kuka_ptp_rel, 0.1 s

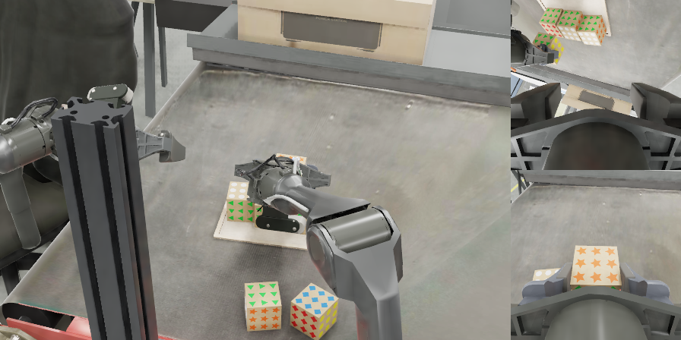R joints 39 110 -83 -69 33 -95, 477 -46 141, 85 6 -52, 8 -100 1, 55. L joints -24 71 -62 0 31 -23, 348 151 228, 73 -32 -60, 14 93 -33, 85. Camera -548 -284 913, 77 23 -59, 28 -96 0

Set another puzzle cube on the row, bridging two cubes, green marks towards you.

R: PTP_REL {A1 -0.16, A2 0.66, A3 0.72, A4 -1.63, A5 -0.47, A6 2.01}
R: GRIP(14.4)
L: PTP_REL {A1 0.15, A2 0.12, A3 -0.26, A4 -0.51, A5 0.34, A6 0.48}
L: GRIP(85.4)
